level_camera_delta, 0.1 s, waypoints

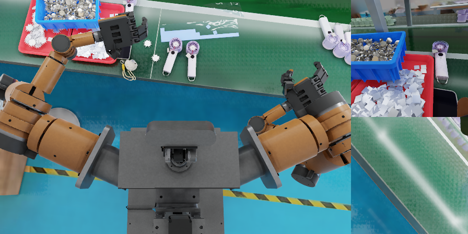R 578 1219 500, 1 61 79, -100 3 -1, 92, tips -95 -65 156, -133 -160 151, -109 -180 149, -37 -91 43, -19 -109 35. L -203 1208 698, -11 76 64, 71 -39 58, 96, tips -95 63 157, -136 163 150, -112 185 148, -37 90 43, -19 109 35. Camera 1358, 1 97 23, 100 -1 0

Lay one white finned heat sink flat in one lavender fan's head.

R500500500500500500499i500500500m500501500r500500500l500500500 L537500493488493492499t500499501i500500500m501499500r500500499l500500500
